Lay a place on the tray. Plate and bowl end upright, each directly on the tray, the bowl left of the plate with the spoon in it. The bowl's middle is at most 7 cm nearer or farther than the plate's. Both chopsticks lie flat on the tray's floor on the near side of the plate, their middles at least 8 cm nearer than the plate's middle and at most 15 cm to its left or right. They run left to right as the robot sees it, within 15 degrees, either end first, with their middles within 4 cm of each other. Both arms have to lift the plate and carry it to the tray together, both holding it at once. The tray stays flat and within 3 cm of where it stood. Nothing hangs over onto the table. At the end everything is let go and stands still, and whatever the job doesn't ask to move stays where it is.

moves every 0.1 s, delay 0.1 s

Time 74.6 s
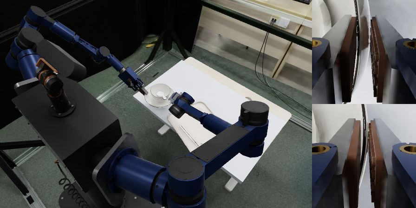C550 R520747461487579560576547455005 L482748477567569471433572518008

R521487488 L519487488
R515496492 L514495491
R513499492 L512499491
R512499492 L511499492
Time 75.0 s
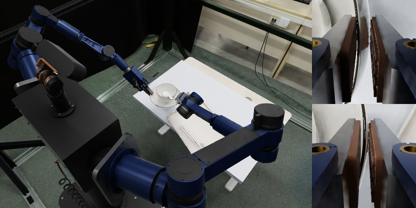C550 R527743456487579560576547456005 L489744472567568471434573519008

R512500492 L511500492
R512501492 L512501492
R512501492 L512501492
R511501493 L511500492
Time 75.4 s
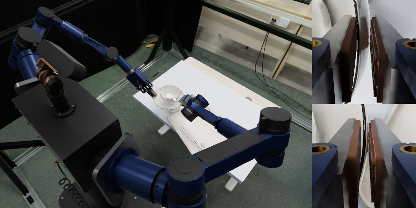C550 R532744453487579560576547455005 L494744469567568470434573519008

R511502493 L511501492
R512502492 L511501492
R512502492 L511501491
R511501492 L511501492
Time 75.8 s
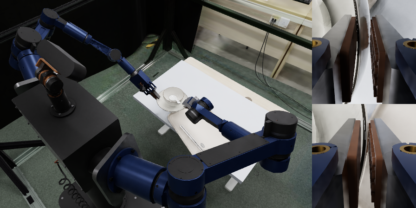C550 R537744450487579560576547456005 L498745465567569471434572519008

R511502492 L512502492
R512502492 L512502492
R512502492 L511502491
R511502493 L511502492
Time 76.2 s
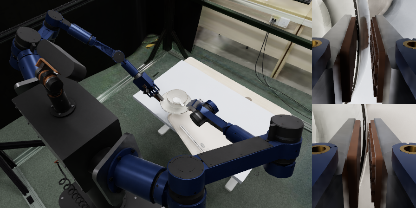C550 R542745446487579560576547455005 L503746462567568471434573519008

R511502493 L511502492
R512503492 L511502492
R512503491 L512502492
R511502492 L511502492
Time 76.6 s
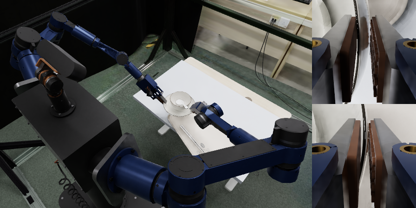C550 R546746443487579560576547455005 L508747459567568470434573519008

R511502493 L511502492
R512503492 L511502492
R511503492 L511502492
R511503492 L511502492
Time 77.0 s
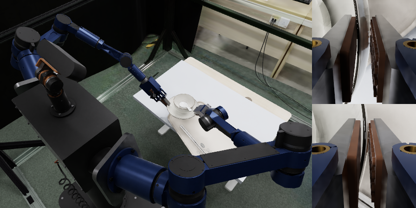C550 R551747440487579560576547455005 L512748455567568470434573519008

R512502492 L511502491
R512503492500501500496 L512502491
R511503492 L512502492
R510503492 L511502492
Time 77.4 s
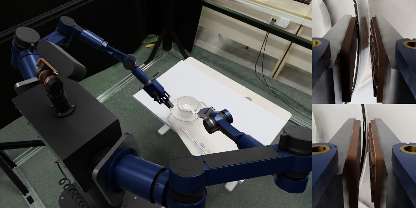C550 R556748436488579561576547455004 L517749452567569470434573519008

R511503493 L511502492500501500492
R512503493 L511503491
R512503492 L511503491
R510503492 L511503492
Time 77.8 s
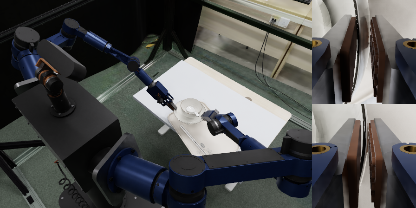C550 R560750433488579561576547455004 L522750449566569470434572519008

R511503492 L511503492
R511503492 L511503492
R512503492 L511502491
R511503493 L510502492
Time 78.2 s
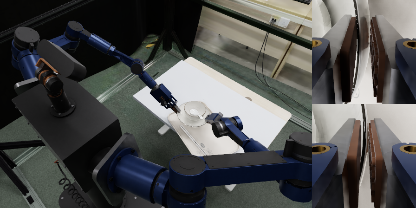C550 R565751429488579561576547455004 L527752445566569470434572520008

R511503493 L511503492
R511504492 L511503492
R511504492 L511503491
R511503492 L511503491
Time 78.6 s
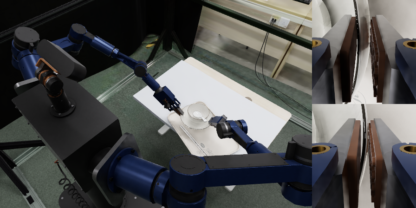C550 R569752427488579561576547455004 L531753443566569470434572520008

R511503492 L511504492
R511504492 L511504492
R511505492 L511504492
R511504493 L510504492
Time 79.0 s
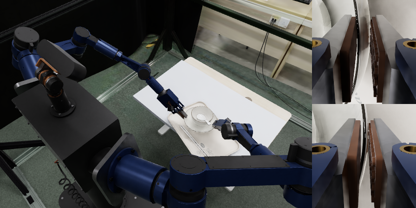C550 R574754423488579561576547455004 L536755439566569470434572520008

R510504493 L510504492
R510505493 L510505492
R510506493 L510506492
R510506493 L510505492
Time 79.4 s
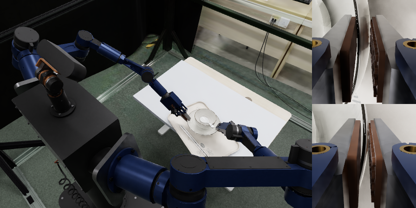C550 R579756420488579561576547455004 L540757436566569470434573520008

R509508494 L508508493
R507511495 L507511494
R505511496500501500496 L506510495
R503508497 L503508497
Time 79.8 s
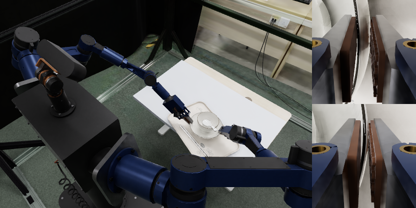C550 R582760418488579561576547455004 L543761434566569470434573520008

R500507499 L501507499
R500504500500500500516 L500504500499500500514
R500502500500500500516 L500502500499500500513
R500501500500500500514 L500501500500500500511
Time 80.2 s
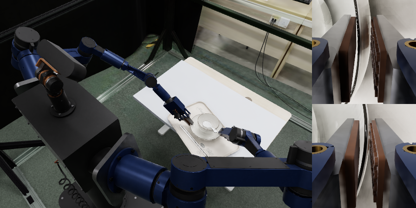C550 R582762417488579561576546455017 L544763434566568469434573519018

hold
R501491494 L493492504
R502483487 L486485507
R504476489500495495500 L476476517
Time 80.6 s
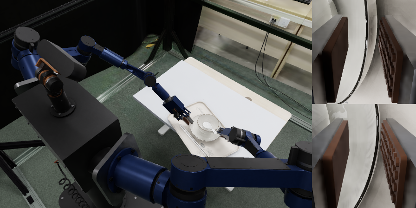C550 R581759415488579561576547455019 L541760435566568469434573519019

R503472494499490489500 L469469522
R501471502499488487540 L468468527501500500540
R499471507500487487540 L467469526501500500540
R497472510500487488540 L469469525501500500540
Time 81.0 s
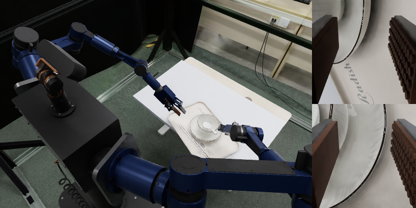C550 R581747414492581558590531469051 L527746444566568469434573519050

R497473512499488488524 L470470524500500500525
R496473515499488487512 L470471523500500499513
R495473516500487487500 L471472523500499500505
R497485510500493493500 L484484514
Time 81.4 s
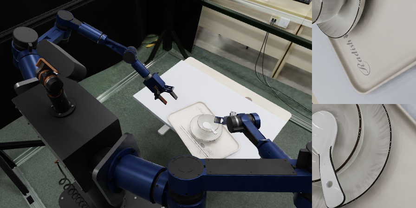C550 R580736419497583555598512487074 L514734453566568469434573519073

R499496503 L497496505
hold
hold
hold
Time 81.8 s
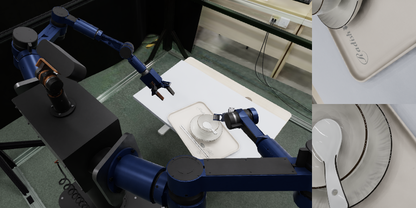C550 R580735420498583555599511488074 L513732455567568470434573519073

R500506500500500501460
R499512500500500501460
R499514500500500500465
R499514500500500500485
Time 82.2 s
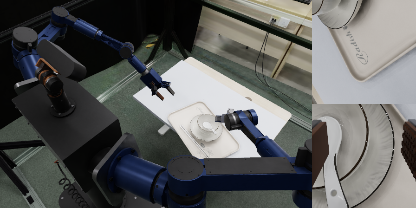C550 R579738420497583555599511489028 L513732455567568470434573519073

R499513501
R498513503
R498514503
R499513503
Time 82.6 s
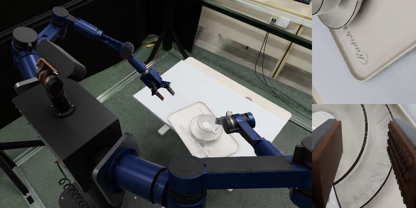C550 R579743421497583555599511489027 L513732455567568470434573519073

R499513504
R498513506
R498512506
R499511506
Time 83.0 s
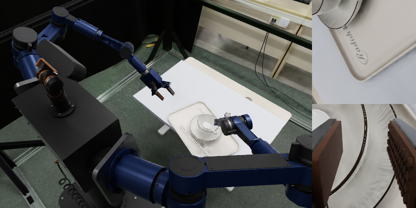C550 R579749424497583555599511489027 L513732455567568470434573519073

R499512507
R499510506
R499508505
R499505503500500500472
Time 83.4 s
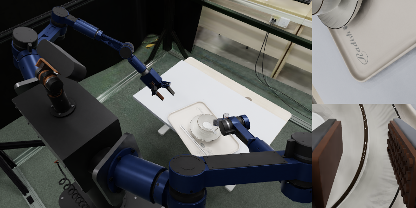C550 R579754426497583555599511488027 L513732455567568470434573519073

R499501501501500500472
R500500500501500500484
R500501499500500500495
R500500500500501500495
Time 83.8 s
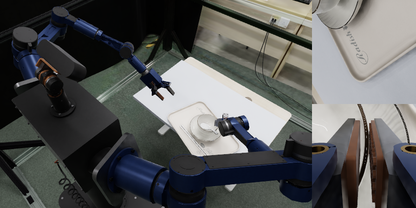C550 R578754427497583556599511489005 L513732455567568470434573519073

R501500500500501500495
R500494500
R499487501
R498479502
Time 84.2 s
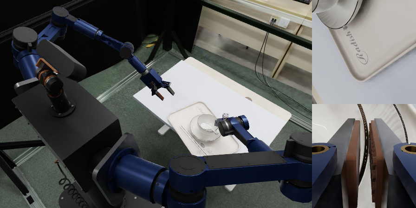C550 R578752427497583556599511488005 L513732455567568470434573519073

R497473503
R493469506
R489468508
R485469510
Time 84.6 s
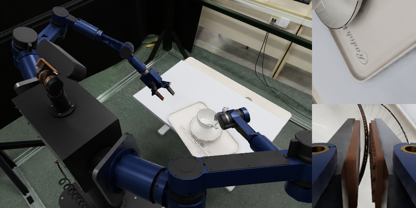C550 R575740429497583556599511488005 L513732455567568470434573519073

R482470512
R481475513
R481480513
R490489508
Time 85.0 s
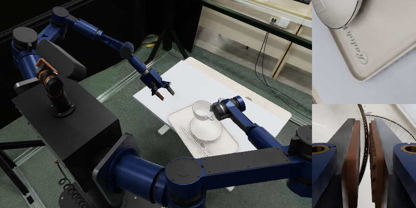C550 R567729433497583556599511488005 L513732455567568470434573519073

R498497502
hold
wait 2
R496506504
R485522514499500499495
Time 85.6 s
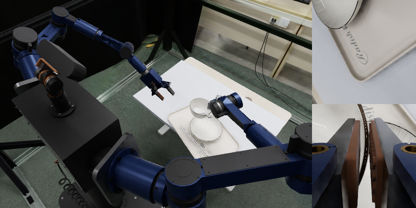C550 R566728434497583556599511488005 L513732455567568470434573519073

R469539523
R455546526
R452542522
R464528513
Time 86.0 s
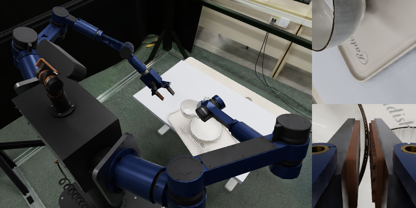C550 R550746445498583555599510487005 L513732455567568470434573519073

R483511504
R496502501
hold
hold
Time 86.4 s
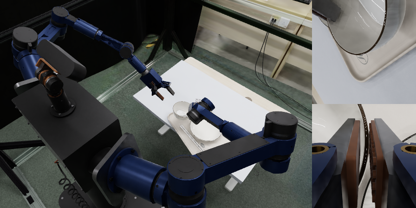C550 R546749446498584555599510488005 L513732455567568470434573519073

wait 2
R500505500
R500511500
R500513500
R500512500
